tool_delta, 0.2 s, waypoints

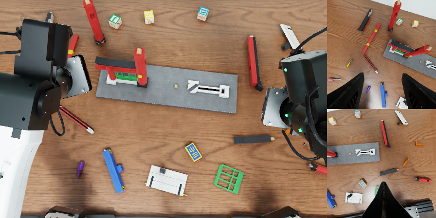R 237 555 215, 8 85 52, 99 0 -15, 0. L -191 564 273, -12 83 55, 96 -4 26, 62. Camera 885, 1 94 33, 100 -1 0

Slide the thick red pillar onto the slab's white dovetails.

R500500500500500500500 L532512572506504499501
